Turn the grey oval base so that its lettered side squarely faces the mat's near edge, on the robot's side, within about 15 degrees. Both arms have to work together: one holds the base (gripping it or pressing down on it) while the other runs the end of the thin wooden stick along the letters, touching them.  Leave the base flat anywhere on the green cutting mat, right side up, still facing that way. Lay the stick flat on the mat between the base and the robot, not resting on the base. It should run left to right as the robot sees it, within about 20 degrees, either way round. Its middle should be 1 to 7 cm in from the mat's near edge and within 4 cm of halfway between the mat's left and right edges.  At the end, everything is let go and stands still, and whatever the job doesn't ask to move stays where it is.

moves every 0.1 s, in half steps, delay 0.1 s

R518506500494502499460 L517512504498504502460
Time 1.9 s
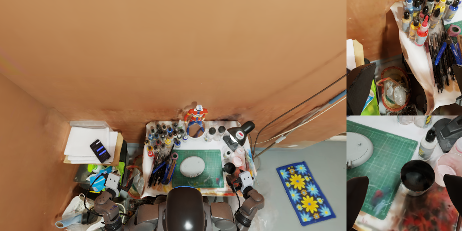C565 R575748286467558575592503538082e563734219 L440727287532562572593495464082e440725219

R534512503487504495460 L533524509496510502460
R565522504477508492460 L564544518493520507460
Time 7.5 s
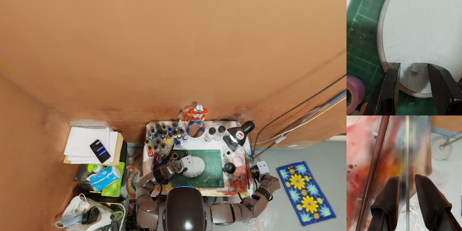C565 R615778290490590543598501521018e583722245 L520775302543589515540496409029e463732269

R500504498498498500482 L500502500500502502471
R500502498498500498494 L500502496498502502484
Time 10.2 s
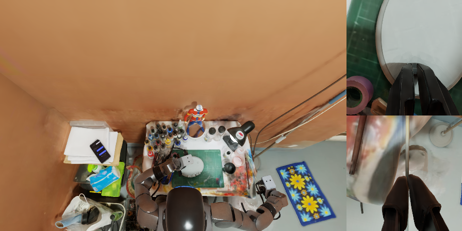C565 R620777268491591539598501522003e583720232 L519773302541591508529495405006e462728273

R525446449512498501498 L516486517504530496495
R528420477522486502498 L518488518504530496495
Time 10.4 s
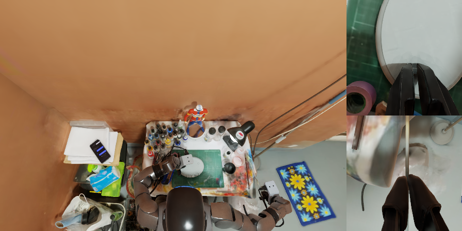C565 R621774261489591540597502522003e584717228 L520773301543590503519494402006e461725275

R530402503531476505498 L516492520506530497495
R495422511527462505498 L514496521506526497495
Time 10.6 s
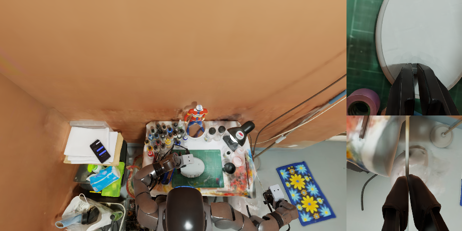C565 R624766262484587547595501530003e586714231 L520774302543590499511493401006e461723277

R455456494515452507498 L512500521506524497495
R427480493506442503498 L512500517506516495495
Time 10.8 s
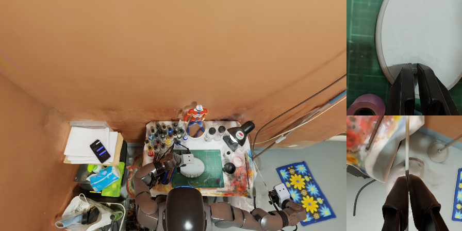C565 R621762260476585548591503541003e587712231 L521775302543590495505492400006e462722278

R421478516510438499498 L512500515508510497495
R416478523510438497498 L510504517510504497495
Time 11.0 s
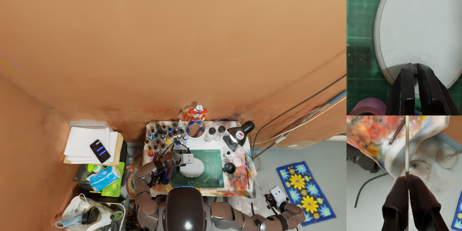C565 R615762260469584544585503553003e585713227 L521775302543590493502491400006e462722278

R416480521508438497498e494476460 L510508515512502499495
R411484517506444497498e496462460 L512506515512500499495
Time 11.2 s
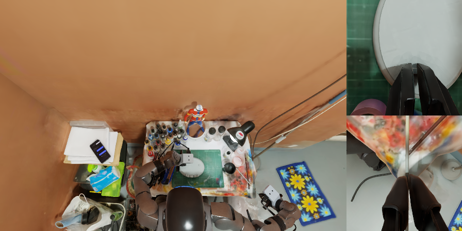C565 R606761260460584537570502571003e584712222 L521775302544589491500490401006e462722278

R403490516504448498498 L512506517512500499495
R400496520504466496498 L512504517512500499495
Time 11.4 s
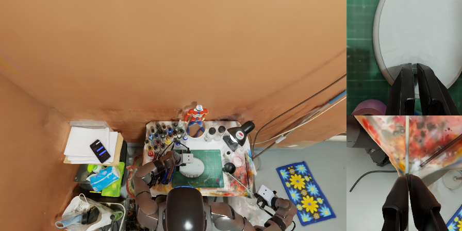C565 R598760261456585529557502582003e583709218 L521775302544589491500490401006e462722278

R405500518501480490498 L512504517512498501495
R409504513497490486498e488466465 L512504517514498501495
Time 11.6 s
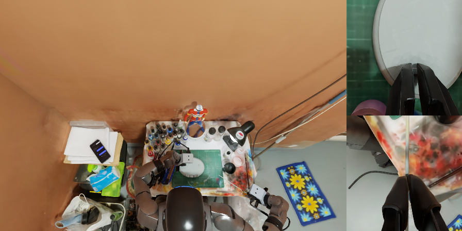C565 R589761261455586525551501586003e582707215 L521775302545589490500490401006e462722278

R411506515496492484498e492470477 L512504517514498501495
R411508511494492484498 L512504515514498501495
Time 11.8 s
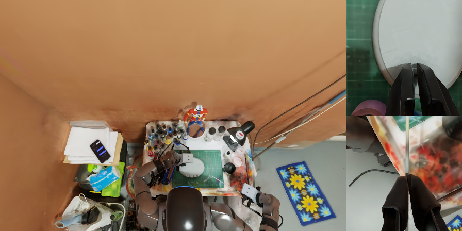C565 R583761262458588523550501587003e581705213 L521775302545589490500490401006e462722278

R413508511496492482498 L512504517514498501495
R412508505494492482498 L512504517514498501495
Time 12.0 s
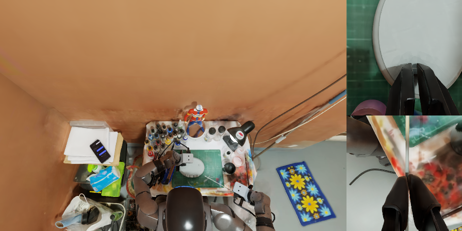C565 R573763264462590520547500588003e581703212 L521775302544589491500490401006e462722278

R412508505492492483498 L512504517512500499495
R420508502492494485498 L512504517512500499495
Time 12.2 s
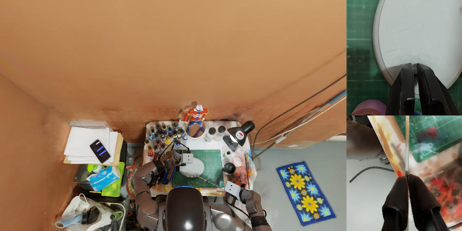C565 R565763265466592518544499590003e582704214 L521775302544589491500490401006e462722278

R431510497493496487498 L512504517514498499495
R451508491493498491498 L512504517514498501495
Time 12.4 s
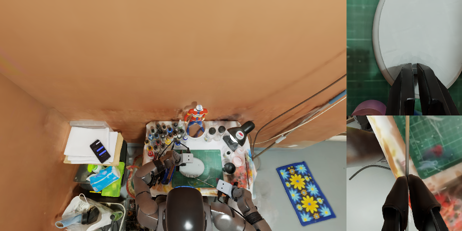C565 R558764266469594516542499591003e584705218 L521775302545589490499489401006e462722278

R463506490493498493498 L512504517514498501495
R481504488496500496498 L512506515512498501495
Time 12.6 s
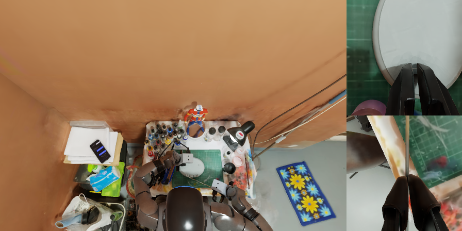C565 R556765266473595515541498591003e586706222 L521775302545589490500490401006e462722278

R487502487 L512504517514498501495
R487498491e497506494 L512504517514498501495
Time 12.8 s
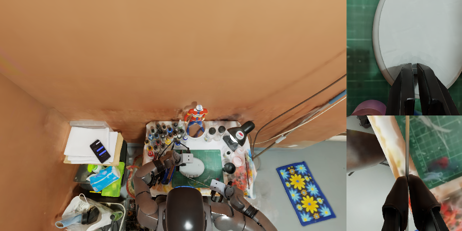C565 R556766265474596513541498591003e587704225 L521775302545589490500490401006e462722278

R487496495e492520485 L512504517514498501495
R488496497e488528479 L512504517514498501495
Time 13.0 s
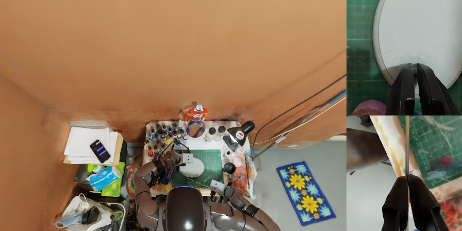C565 R555766265474596513542499591003e588702226 L521775302545589490500490401006e462722278

R490496497e488528479 L512504517512498501495
R492496499e488528479 L512504517512498501495
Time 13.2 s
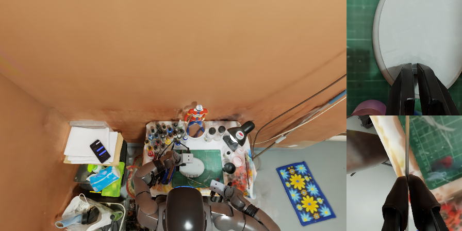C565 R555766264473596513542499591003e588702226 L521775302545589490500490401006e462722278

R492496501e488528479 L512504517514498501495
R492496501e488530479 L512504517514498501495
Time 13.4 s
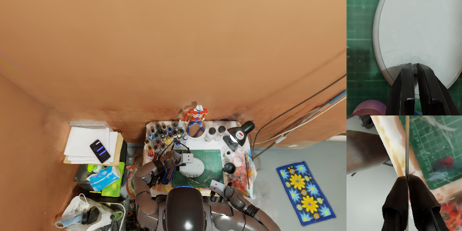C565 R555766264473596513542499591003e588702226 L521775302545589491500490401006e462722278

R492496501e488530479 L512504517514498501495
R492496501e488530479 L512504517514498501495
R492496501e488530479 L512504517514498501495
R492496499e488530479 L512504517514498501495
R492496499e488530479 L512504517514498501495
R492496499e488530479 L512504517514498501495
R488504499 L512504517514498501495
R486510501 L512504517514498499495
R484524500 L512504517514498499495
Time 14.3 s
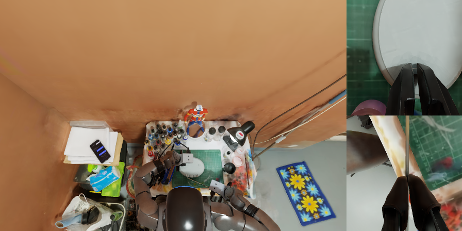C565 R554766265473595514542498591003e588703226 L521775302545589491500490401006e462722278

R484534498 L512504517514498501495
R501530506 L512504515512500501495
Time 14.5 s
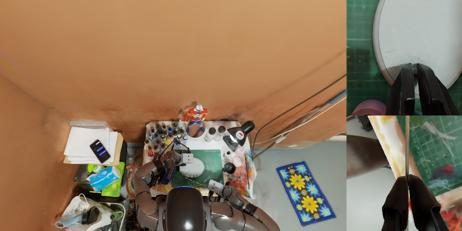C565 R550768265470594514539499592003e588705228 L521775302545589491500490401006e462722278

R523524514493506495498 L512506515512498501495
R544520516493508493498e506488516 L512504517512498501495
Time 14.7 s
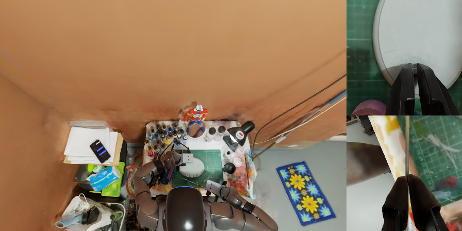C565 R548768267468594514538499593003e588706230 L521775302545589491500490401006e462722278

R554518513493510491498e505480510 L512504517514498499495
R555514507495512492498 L512504517514498501495
